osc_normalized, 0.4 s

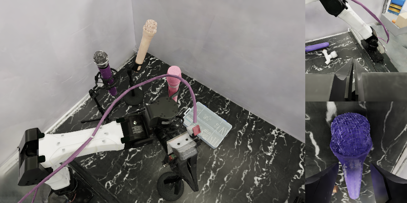R 414 -459 34, 8 0 -100, 0 -100 0, 54. L 246 -62 352, -41 -91 0, -91 41 4, 0. Camera 149 -3 853, 39 29 -87, 61 -79 0

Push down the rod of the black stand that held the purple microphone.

[0.005, 0.014, 0.253, -0.006, -0.128, -0.011, -0.20, -0.006, 0.004, -0.163, 0.036, 0.048, 0.002, 1.00]
